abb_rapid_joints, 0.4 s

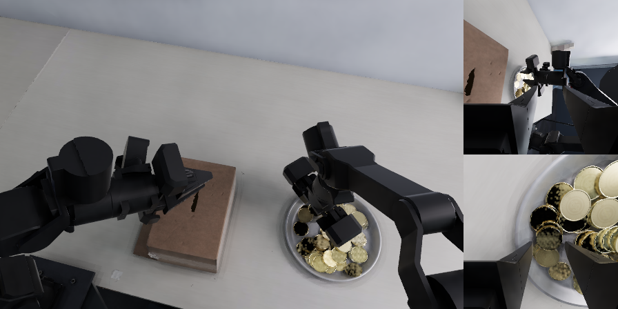R joints 22 108 62 -40 3 68, 307 -178 20, 8 -2 -100, -71 -70 -5, 42. L joints -46 57 30 4 7 -77, 224 37 230, 56 -74 -37, 8 -40 91, 34. Camera 14 -64 715, 48 12 -87, 24 -97 0
T_ROB_R: MoveAbsJ [22.5,107.9,61.5,-39.7,2.6,67.9], vmax, fine, tool0;
T_ROB_R: g_MoveTo 41.8;
T_ROB_L: MoveAbsJ [-45.7,56.8,30.3,4.3,7.1,-76.9], vmax, fine, tool0;
T_ROB_L: g_MoveTo 33.7;

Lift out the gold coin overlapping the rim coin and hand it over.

T_ROB_R: MoveAbsJ [22.3,108.3,61.3,-39.1,2.4,67.8], vmax, fine, tool0;
T_ROB_R: g_MoveTo 42.5;
T_ROB_L: g_MoveTo 33.9;
